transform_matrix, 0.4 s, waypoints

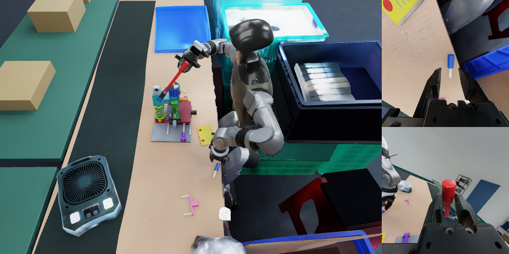R 254 -28 325, 33 91 23, 77 -40 49, 20. L 123 221 49, 1 0 -100, -90 44 -1, 33. Camera 260 737 948, -3 -61 -79, -100 5 0
right matrix: -0.540 0.773 0.332 0.254 -0.017 -0.405 0.914 -0.028 0.841 0.488 0.231 0.325; gripper: 0.020
left matrix: -0.439 -0.899 0.007 0.123 -0.899 0.439 -0.005 0.221 0.001 -0.008 -1.000 0.049; gripper: 0.033

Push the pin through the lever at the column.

right matrix: -0.541 0.773 0.332 0.254 -0.017 -0.405 0.914 -0.028 0.841 0.488 0.232 0.325; gripper: 0.000
left matrix: -0.423 -0.906 0.006 0.121 -0.906 0.423 -0.004 0.222 0.001 -0.007 -1.000 0.013; gripper: 0.034
